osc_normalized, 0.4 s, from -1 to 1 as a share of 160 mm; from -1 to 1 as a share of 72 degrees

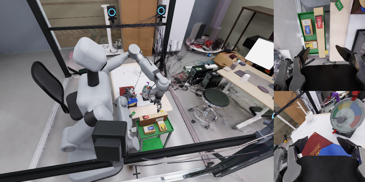R 308 255 140, 49 74 -46, 60 -67 -44, 95. L 459 -37 171, -1 -2 -100, 0 100 -2, 84. Camera 126 -650 1070, 17 68 -71, 97 -23 1

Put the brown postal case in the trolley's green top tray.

[0.000, 0.000, 0.001, 0.001, 0.000, 0.005, -0.99, 0.069, 0.004, 0.069, 0.000, 0.001, 0.000, -0.99]
